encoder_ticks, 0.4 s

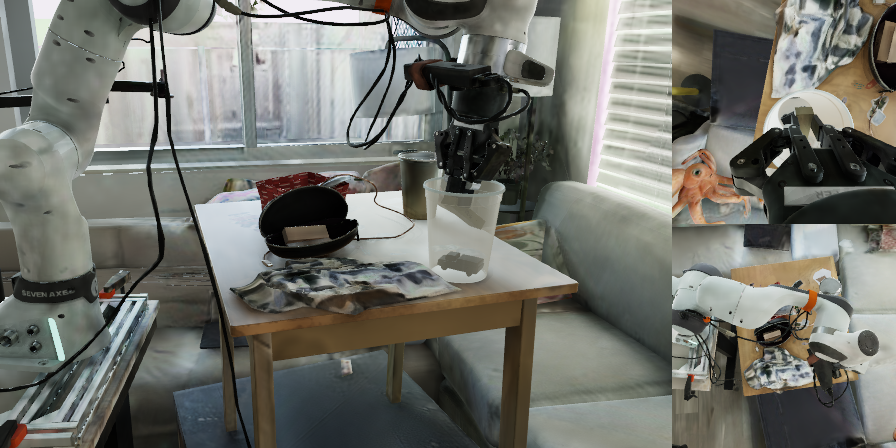R joints -1 27 -14 -75 -1 93 -39, 633 -158 121, -18 -7 -98, -43 90 1, 24. Camera 389 -972 327, 8 95 -29, 100 -8 0
2037,2354,1889,1189,2038,3107,1610,24

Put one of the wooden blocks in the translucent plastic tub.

2041,2333,1889,1129,2036,3159,1614,0
